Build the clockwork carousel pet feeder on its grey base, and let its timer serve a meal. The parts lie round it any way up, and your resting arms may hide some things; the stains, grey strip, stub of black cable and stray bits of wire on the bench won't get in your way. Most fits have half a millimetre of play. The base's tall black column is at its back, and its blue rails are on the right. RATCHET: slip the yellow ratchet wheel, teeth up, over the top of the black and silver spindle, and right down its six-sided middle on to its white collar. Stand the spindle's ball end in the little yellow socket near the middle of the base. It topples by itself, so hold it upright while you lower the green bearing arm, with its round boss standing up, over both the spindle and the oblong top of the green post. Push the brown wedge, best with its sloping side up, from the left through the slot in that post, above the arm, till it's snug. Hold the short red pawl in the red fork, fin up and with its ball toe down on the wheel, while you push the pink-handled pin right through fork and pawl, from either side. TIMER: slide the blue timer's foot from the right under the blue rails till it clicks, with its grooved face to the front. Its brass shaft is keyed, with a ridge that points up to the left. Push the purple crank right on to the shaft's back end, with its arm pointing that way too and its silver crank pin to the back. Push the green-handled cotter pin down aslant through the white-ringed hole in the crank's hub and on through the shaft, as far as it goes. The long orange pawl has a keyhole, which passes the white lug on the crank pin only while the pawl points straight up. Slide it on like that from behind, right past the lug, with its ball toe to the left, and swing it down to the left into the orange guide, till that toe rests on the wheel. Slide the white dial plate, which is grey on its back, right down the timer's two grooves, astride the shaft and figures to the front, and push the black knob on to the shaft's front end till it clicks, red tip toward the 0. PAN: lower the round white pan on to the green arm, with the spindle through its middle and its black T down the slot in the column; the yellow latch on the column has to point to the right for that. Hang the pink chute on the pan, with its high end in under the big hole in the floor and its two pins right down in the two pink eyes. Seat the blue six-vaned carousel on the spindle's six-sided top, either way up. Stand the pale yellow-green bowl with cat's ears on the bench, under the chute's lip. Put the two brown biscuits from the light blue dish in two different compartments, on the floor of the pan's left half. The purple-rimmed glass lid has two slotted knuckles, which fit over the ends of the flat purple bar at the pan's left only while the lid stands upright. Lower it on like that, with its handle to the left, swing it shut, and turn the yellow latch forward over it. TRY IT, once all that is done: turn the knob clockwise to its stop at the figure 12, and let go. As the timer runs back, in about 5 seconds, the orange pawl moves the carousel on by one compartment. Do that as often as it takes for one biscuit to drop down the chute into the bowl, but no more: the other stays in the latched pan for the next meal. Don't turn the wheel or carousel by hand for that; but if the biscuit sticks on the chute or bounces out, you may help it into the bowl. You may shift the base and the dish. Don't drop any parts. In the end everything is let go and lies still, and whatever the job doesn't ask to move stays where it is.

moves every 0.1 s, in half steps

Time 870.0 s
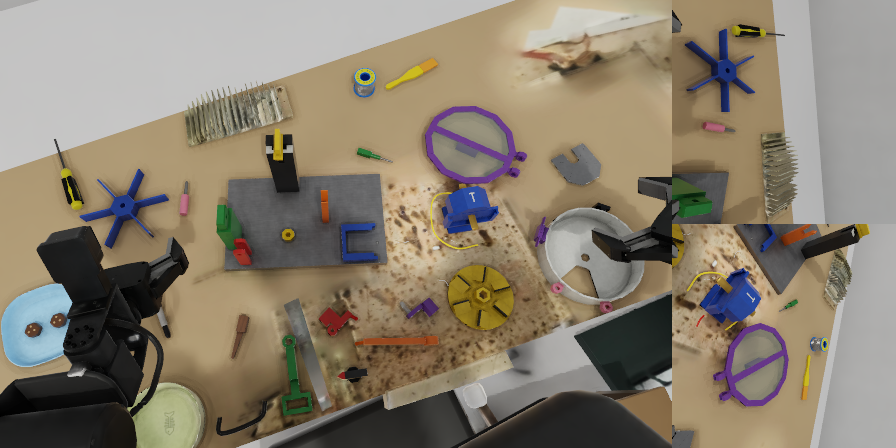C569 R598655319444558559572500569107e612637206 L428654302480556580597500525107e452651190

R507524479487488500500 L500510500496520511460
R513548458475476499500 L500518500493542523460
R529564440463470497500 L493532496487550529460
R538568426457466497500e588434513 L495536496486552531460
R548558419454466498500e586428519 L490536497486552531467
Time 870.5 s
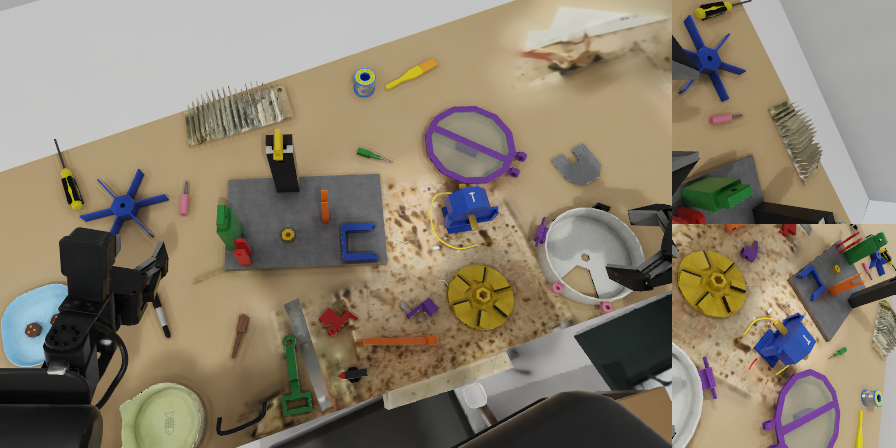C569 R603667305433570525553522582107e625628208 L428659303500559581597521485048e428638181

R554548414451468497500 L489538496486554531479
R549532431459476498500 L484536497488554532492
R542520446468482501500 L484538497488552532500
R524510470483490501500e537454516 L484538499488552532500
R509504490494498498500e527460506 L481536500488552532500
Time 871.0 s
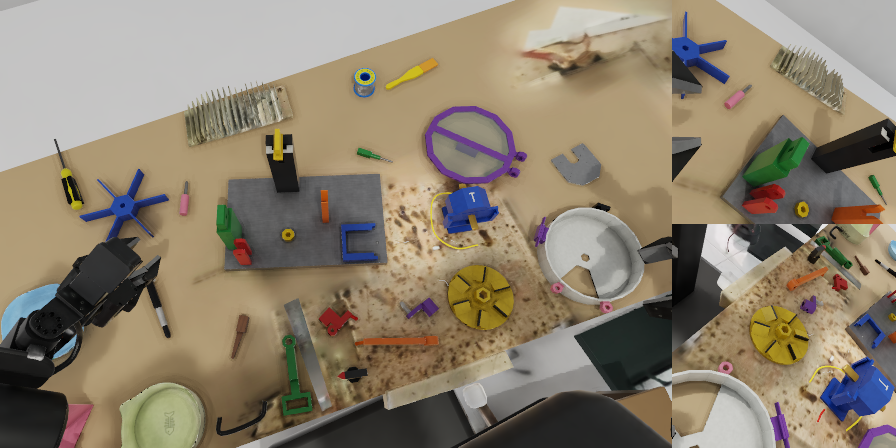C569 R612673292431572495539544581107e638615213 L426667303520570569567541439034e411619181

R504502493 L477534501488552532500
L479532502489552530500
L476530503490552531500
Re513480506 L475530505490552531500
Re515478505 L479530506489552528500
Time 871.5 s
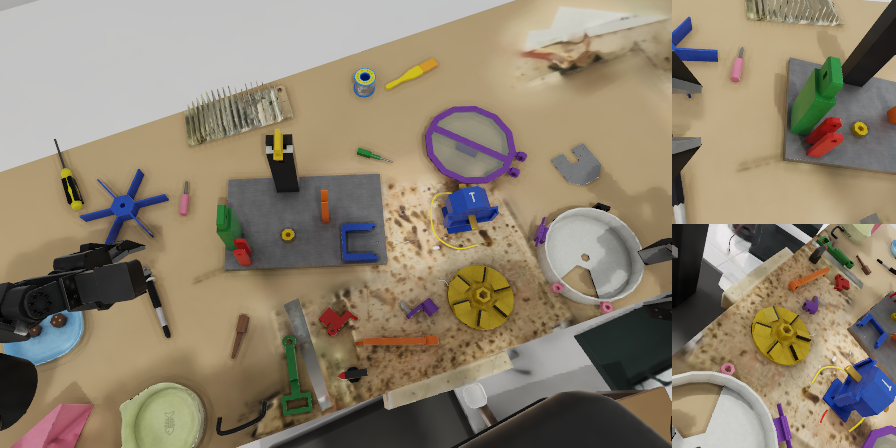C569 R612673292431573494540544581107e640612213 L421676302528583548516545412034e408616192

R503502497 L479526506489550528500
L479524508490550531500
L479522508491552529500
L481520509491552529500
Re509486505 L481518509490552531500
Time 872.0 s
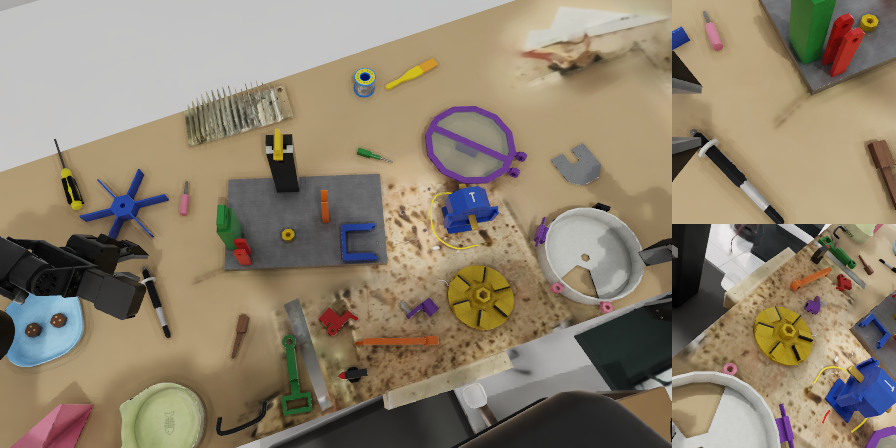C569 R612673292432573494540544581107e641610214 L417683302522594527460533415034e409616209

Re509484505 L485516508490552531500
L485514508491552529500
L487510507489554528500
L489508509489552530500
L493504510491548529500
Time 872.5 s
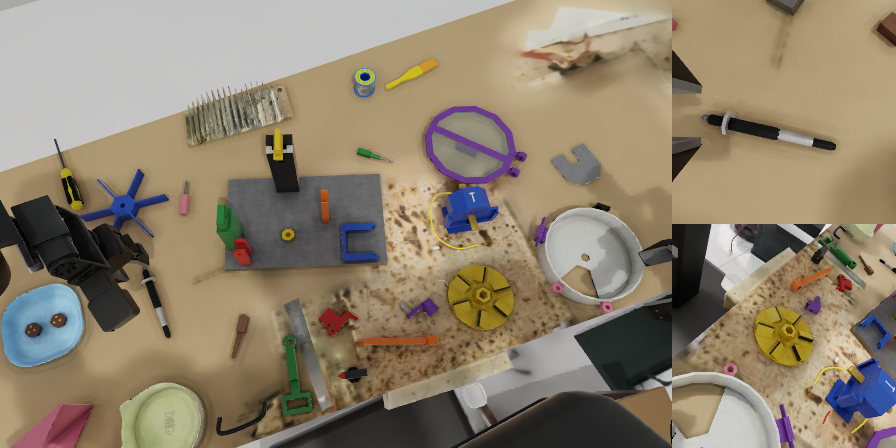C569 R612673292432573494540544581107e642609214 L413688303504599510418509443034e413611227

L496502507492546525500
L497498503496526513500
L499496504499506504500
hold
hold
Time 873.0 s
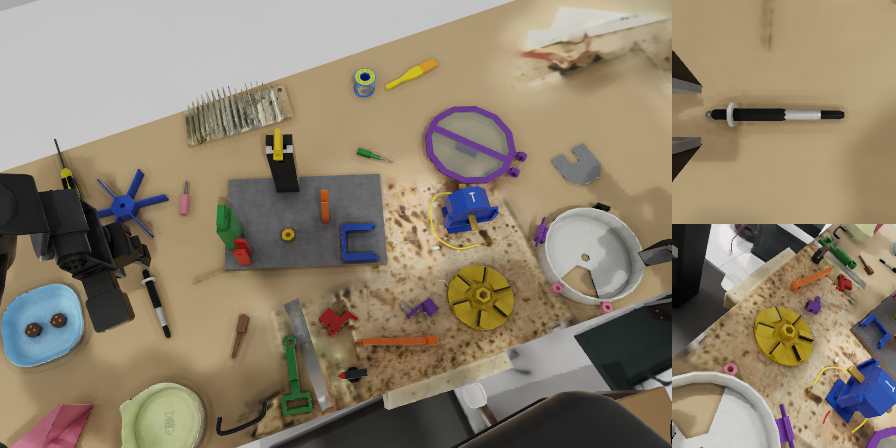C569 R612673292432573494540544581107e642609214 L413688304497600507410500457034e416609232

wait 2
L502514501
L502528501
L503538499
L501544498
L501544498
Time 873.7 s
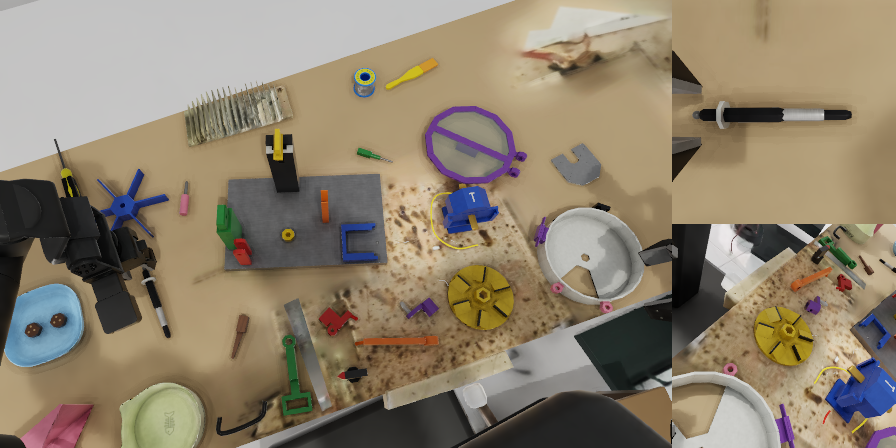C569 R612673292432573494540544581107e642609214 L413695304497600508410500457034e417610234

L501542498
L501534498
L501526498
L501514498
L501506498
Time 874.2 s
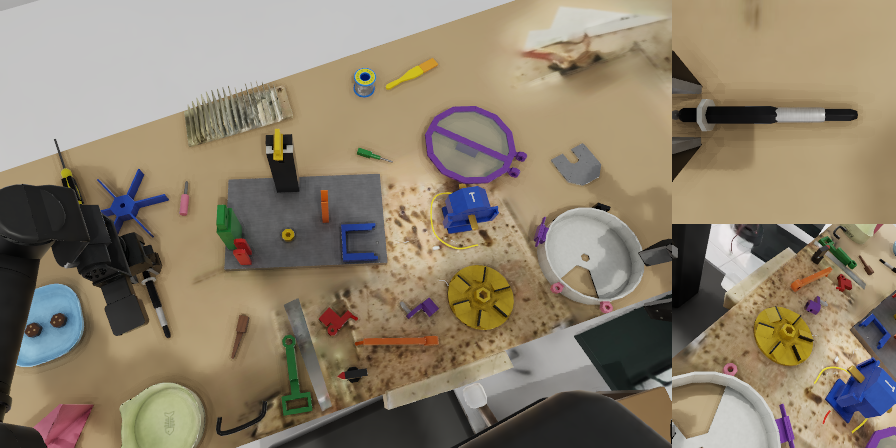C569 R612673292432573494540544581107e642609214 L413701304497600508410500457034e420612236

hold
hold
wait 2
L503502499498500499467
L500502500498500499467
L499500502500500500480
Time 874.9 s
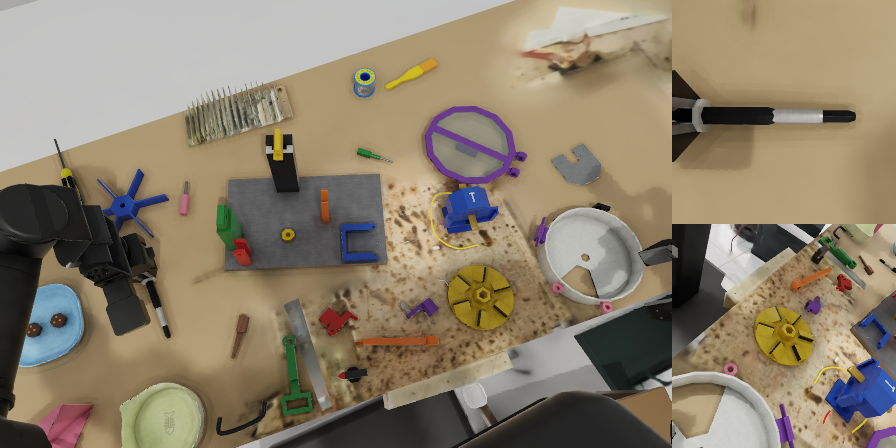C569 R612673292432573494540544581107e642609214 L413702304497600507410500457011e420612237

L497496501502500501490
L500496500500500500490
L498498499500500500490
hold
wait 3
L500482500
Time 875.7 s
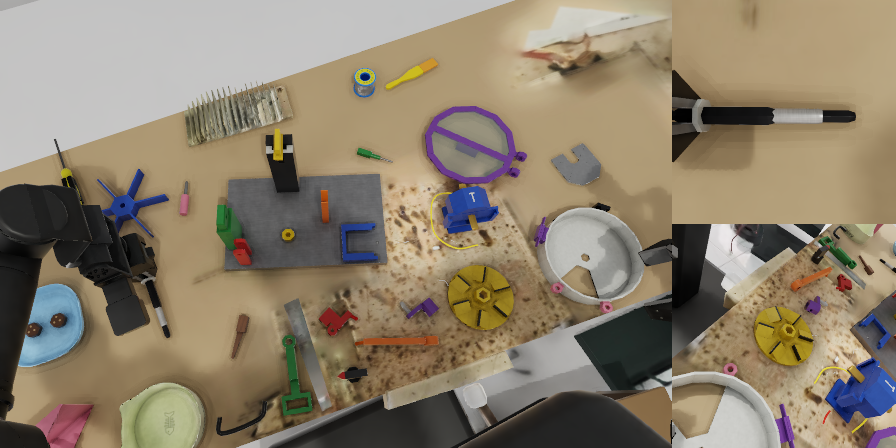C569 R612673292432573494540544581107e642609214 L413701304497600507410500457011e420611236

L500466500
L499448502
L499434504
L498456506
L499484504
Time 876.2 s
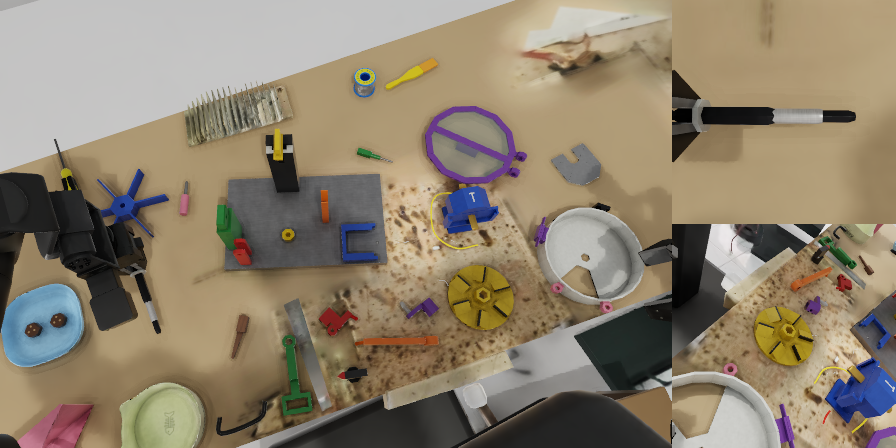C569 R612673292432573494540544581107e642609214 L413690304497600507410500457011e417609234

hold
hold
hold
R471516514510482501460 L511488497496494480490
R440532530518466502460 L523474494494486460490
